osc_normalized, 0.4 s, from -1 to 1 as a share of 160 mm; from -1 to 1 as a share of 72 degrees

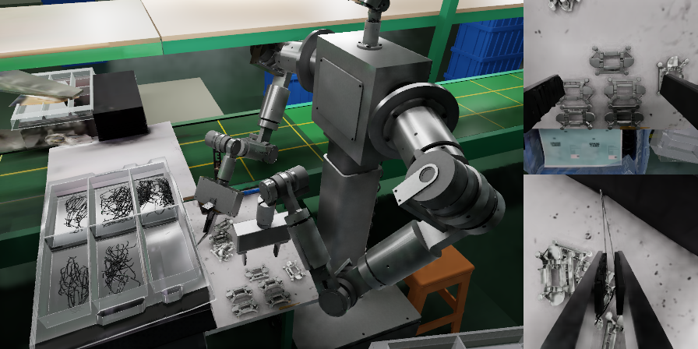R 441 -57 71, 43 30 -85, 57 -82 0, 8. L 328 158 112, 0 -21 -98, -100 1 0, 94. Camera 608 947 985, -28 -78 -56, -94 34 0

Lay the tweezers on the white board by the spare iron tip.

[-0.187, -0.142, 0.283, 0.012, 0.002, 0.116, 0.95, 0.000, 0.000, 0.000, 0.000, 0.000, 0.000, -0.94]
